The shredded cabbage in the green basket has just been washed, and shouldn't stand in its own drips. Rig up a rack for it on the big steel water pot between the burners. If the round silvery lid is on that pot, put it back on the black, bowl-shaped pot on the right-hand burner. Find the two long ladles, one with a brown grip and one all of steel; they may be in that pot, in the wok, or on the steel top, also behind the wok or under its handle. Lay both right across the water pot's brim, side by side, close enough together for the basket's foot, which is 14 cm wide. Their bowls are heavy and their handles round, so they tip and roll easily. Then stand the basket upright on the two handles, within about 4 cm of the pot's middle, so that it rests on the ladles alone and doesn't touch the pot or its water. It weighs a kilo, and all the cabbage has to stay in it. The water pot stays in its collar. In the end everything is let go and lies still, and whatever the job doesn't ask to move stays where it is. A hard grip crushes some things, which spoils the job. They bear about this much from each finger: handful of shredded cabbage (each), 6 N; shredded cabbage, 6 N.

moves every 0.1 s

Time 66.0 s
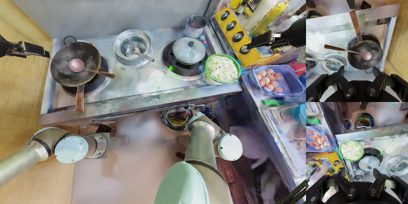C572 R602582335501588548400502498088 L383585329496588547400498497088

L505502507499505501500
L511505513498510502500
L523512526497519503500
L532518534497525502500
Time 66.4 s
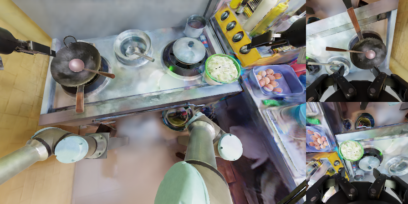C572 R602582335501588548400502498088 L389588335502590544401495513088

L541525542497532502500
L544527543498535501500
L545530544498536501493
L544531544498536500493
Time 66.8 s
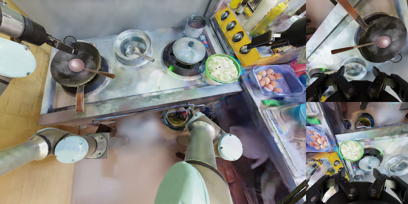C572 R602582335501588548400502498088 L405599351519591537416495554085

L543532544497536501483
L543532544498537501490
L542533545498537502480
L541534546498538502489
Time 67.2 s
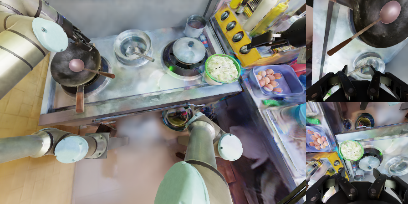C572 R602582335501588548400502498088 L420611368531592522451496587066

L539534547498538502480
L538535547498537502489
L537535548499537503480
L536535549499537504489
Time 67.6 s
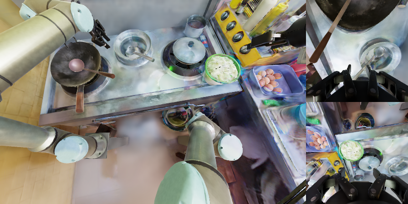C572 R602582335501588548400502498088 L434623385534594504497497600046

L534534550499537503490
L533535550499536503500
L532536550500536503500
L532536550501536504500
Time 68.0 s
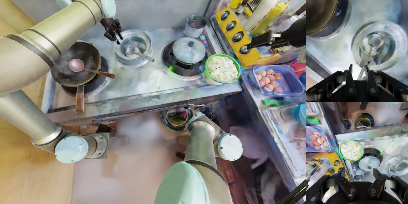C572 R602582335501588548400502498088 L446636404528595489543498590041

L531538549501534504500
L530540548501533504500
L525544537501527503500
L522544527501521502500
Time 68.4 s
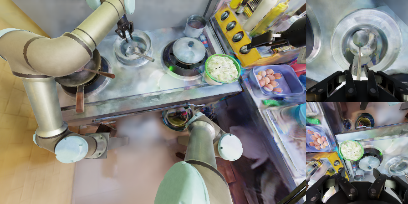C572 R602582335501588548400502498088 L456650420518596481574499567041

L513536510500510501500
L508527502500504501500
L502514498
L502506499
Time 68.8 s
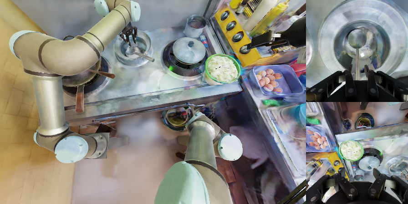C572 R602582335501588548400502498088 L459659422516597480578500562041

hold
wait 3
L501508499
L502516497
L503530494
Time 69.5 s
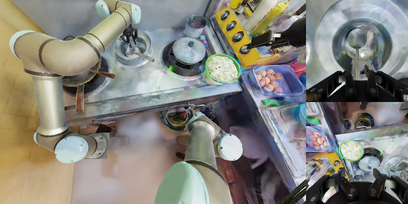C572 R602582335501588548400502498088 L459663421516597480578500562041

L504538492
L505538492
L505534493
L504526495
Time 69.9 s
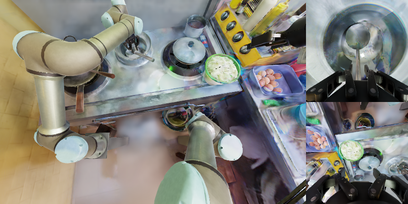C572 R602582335501588548400502498088 L461675419516597480578500562041

L503522496
L502512497499499500460
L501506498499499500460
L500502499500499500460
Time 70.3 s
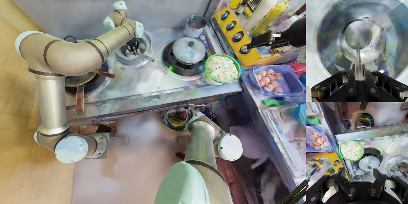C572 R602582335501588548400502498088 L461679418516597480578500563022

L500502500500500500477
L500502500500500500480
L500500500
hold
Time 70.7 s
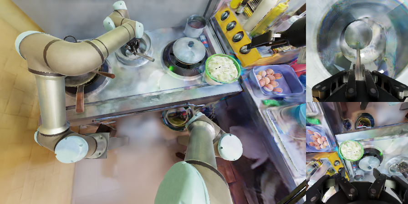C572 R602582335501588548400502498088 L461679418516597480578500563021

L500499499500500500514
hold
hold
L500499500500500500494
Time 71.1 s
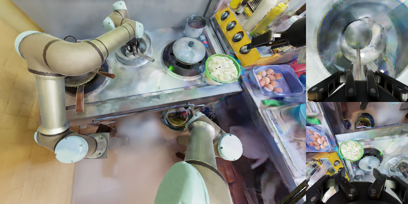C572 R602582335501588548400502498088 L461679417516597480578500563035

L500499500500500500486
L500499500500500500486
hold
hold
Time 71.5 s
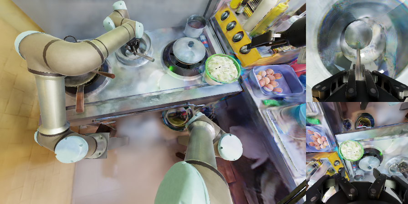C572 R602582335501588548400502498088 L461679417516597480578500563021

L500491500500500500480
L500483500500500500480
L504469499501498501480
L508462498503497502490
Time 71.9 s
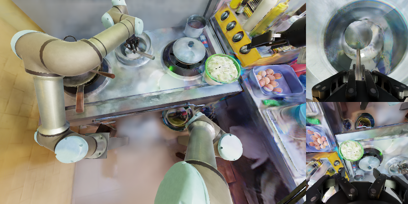C572 R602582335501588548400502498088 L462672417516597481577500564021

L508449497506491507490
L505442497508487511490
L482451501508480518490
L461464506507477522490
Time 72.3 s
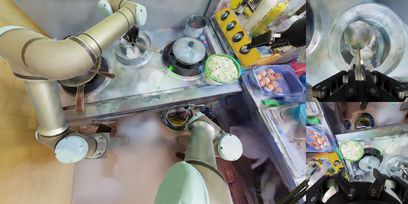C572 R602582335501588548400502498088 L460653417501600491563506578021

L442482511507472523490
L438490511508471521490
L438505512508471517490
L440513511508473514490
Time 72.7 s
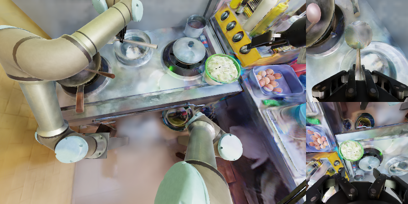C572 R602582335501588548400502498088 L438650421478597497529509595021

L457523509506481509490
L471528505504487506490
L488527503501495502490
L494524501
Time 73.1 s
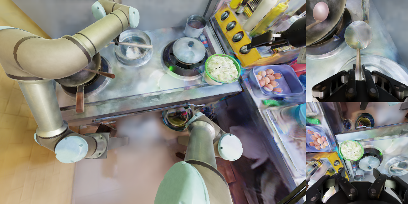C572 R602582335501588548400502498088 L428658423472596498513506599021

L499516500
L499509499
L499503500
L500503500
L500503500
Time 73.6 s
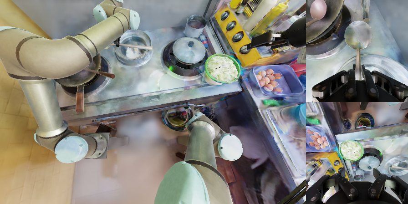C572 R602582335501588548400502498088 L428661423472596498513506599021

hold
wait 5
L500502499
L500503499
L500503499501500501490
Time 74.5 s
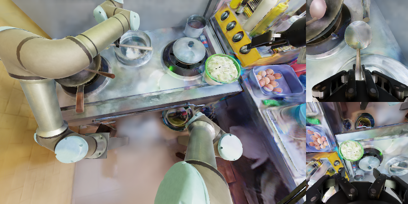C572 R602582335501588548400502498088 L428662423472596498513506599021

L500502500
L501502499
hold
L501500499
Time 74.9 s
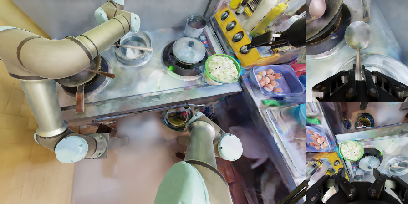C572 R602582335501588548400502498088 L428663422471596498513506599021

L501500500
L500501499
L500500500
hold
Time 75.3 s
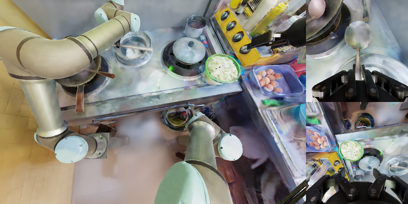C572 R602582335501588548400502498088 L428664423471596499513505599021

L500499500
hold
L500499500500500500522
L500499500500500500522
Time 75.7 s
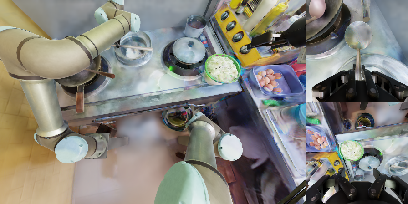C572 R602582335501588548400502498088 L428663422471596498513506599025

L500499500500500500522
L500499500500500500514
hold
hold
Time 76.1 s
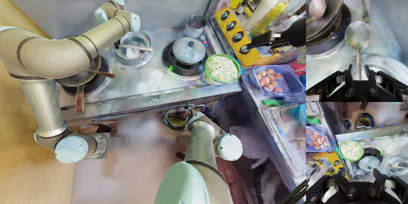C572 R602582335501588548400502498088 L428663422471596498513506599043

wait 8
L501491500
L502483500
L494471496501501496500
L486466492501503493500
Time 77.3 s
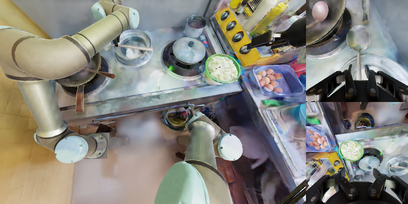C572 R602582335501588548400502498088 L427656422473596499514505599043

L468464480499505488500
L458468472497506486500
L449475464496506483500
L449480463496506483500
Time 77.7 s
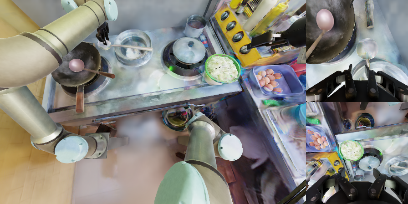C572 R602582335501588548400502498088 L412645411492600497522505597043

L447487461497506483500
L446489461498506483500
L446493461499506482500
L446495461500507482500
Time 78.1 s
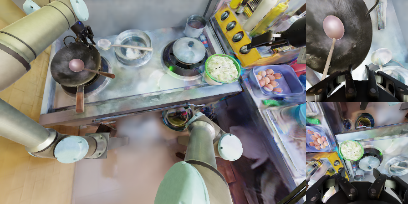C572 R602582335501588548400502498088 L392641397514599495530501595043

L446498460501507481500
L446499460501506481500
L446501459501506481500
L447503459501506481500
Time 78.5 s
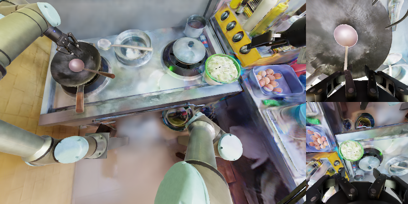C572 R602582335501588548400502498088 L372640382537593494537491592043

L458512462501505482500
L470520466500504484500
L490524479500502491500
L502521490500501496500
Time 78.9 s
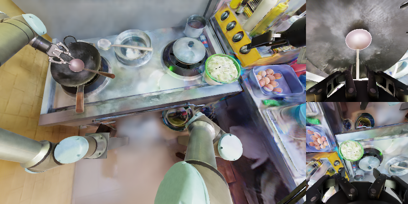C572 R602582335501588548400502498088 L362646371552585493539484591043

L507513499
L503506500
L501503500
L501503500
L501502500
L501502500
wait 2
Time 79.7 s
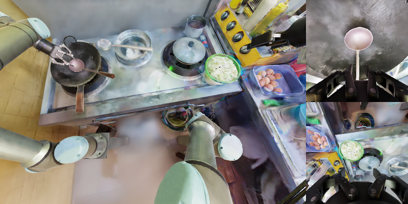C572 R602582335501588548400502498088 L364648371552585493539483590043

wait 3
L504507499
L507514498
L514525497
L518532497
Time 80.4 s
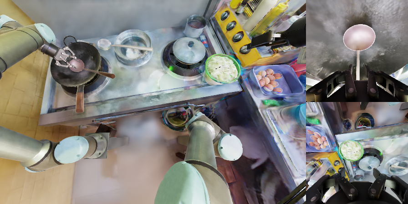C572 R602582335501588548400502498088 L367655370552585493539483590043

L519532497
L516527498
L512519499
L510516499
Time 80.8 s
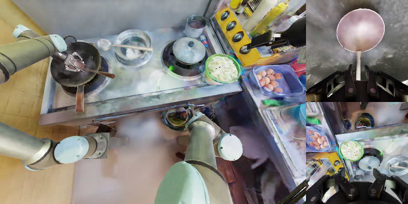C572 R602582335501588548400502498088 L373664370552585493539483590043

L505509499500499500460
L502504499500499500460
L500500500500500500460
L500499500500500500475
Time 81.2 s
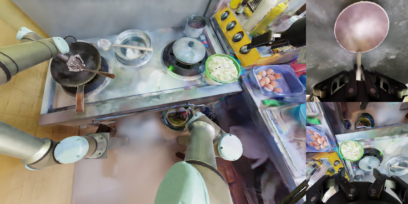C572 R602582335501588548400502498088 L374666369552585493539484591015

L500499500500500500485
L500499501500500501485
L500499501500500501485
hold
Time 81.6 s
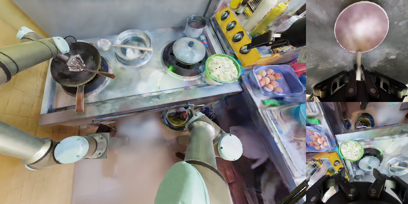C572 R602582335501588548400502498088 L374666369552585493539484591016

hold
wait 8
L500491501
L501481501
L510470511500499504490
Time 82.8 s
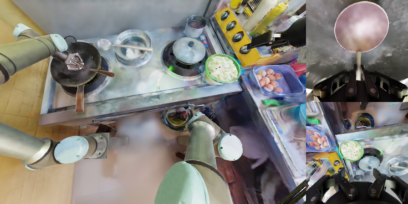C572 R602582335501588548400502498088 L374661370551586493539484591016

L518467521500498508490
L530465536501496513490
L536467543501495515490
L542470550501494516490
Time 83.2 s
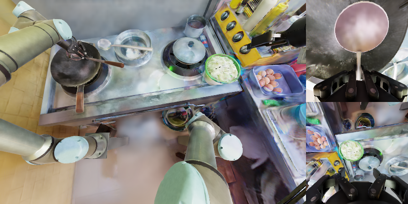C572 R602582335501588548400502498088 L385648384537593497536489593016

L542474551501494516490
L543482551501494514490
L545487552502494512490
L546496553503495508490
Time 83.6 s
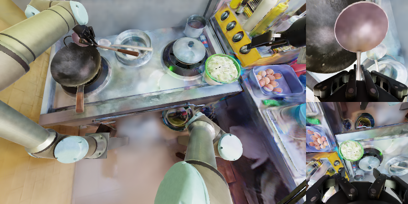C572 R602582335501588548400502498088 L401641403520598501530492595016

L547502554503496506490
L546508554503497503490
L547511554503496502490
L546515553504496501490
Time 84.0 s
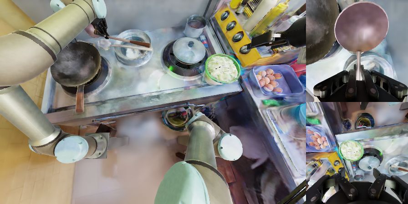C572 R602582335501588548400502498088 L419643424516598507526489596016

L546517553504497500490
L544522551504497500490
L542526549504497500490
L532530537503498500490
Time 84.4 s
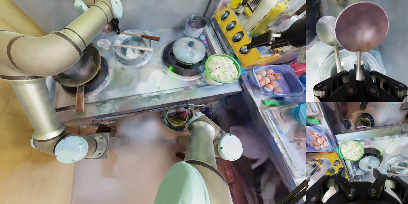C572 R602582335501588548400502498088 L435650442516598513522483596016

L522531526502499500490
L510530511
L505527505
L500517500
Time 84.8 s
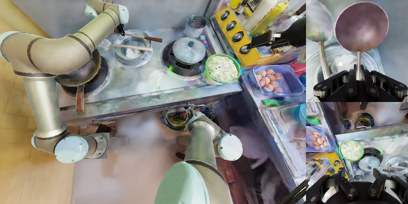C572 R602582335501588548400502498088 L439659447516598515522482596016

L500510499
L499504499
L499504499
L499503499
L499503499
L500503499
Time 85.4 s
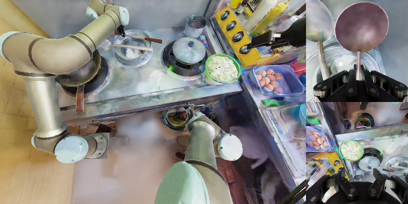C572 R602582335501588548400502498088 L439660447516598515522482596016

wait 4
L500501500
L500502500499499500490
L500503500
L500502499498499501490
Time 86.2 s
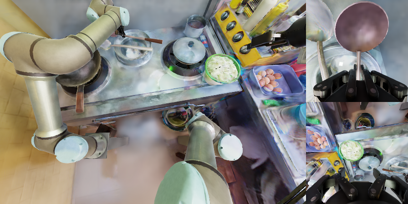C572 R602582335501588548400502498088 L439661447515598514521483596016

L500501500
L500501500
L500502500499500501490
L500501499
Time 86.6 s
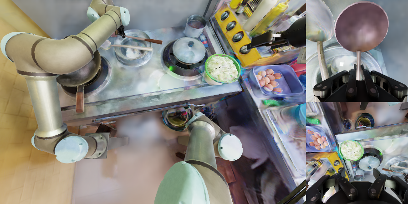C572 R602582335501588548400502498088 L438662447514598512521485597016

L500502499498499501490
hold
L501501500
L501502500
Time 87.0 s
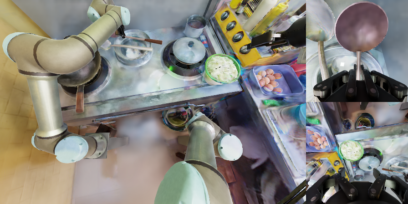C572 R602582335501588548400502498088 L438663447513599511520487597016

L501502500
L500503500
L500502500
L500503500
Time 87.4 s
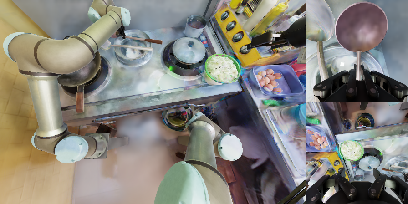C572 R602582335501588548400502498088 L438664447513599511520487597016

L500502500
L500500500
hold
hold
L500499500
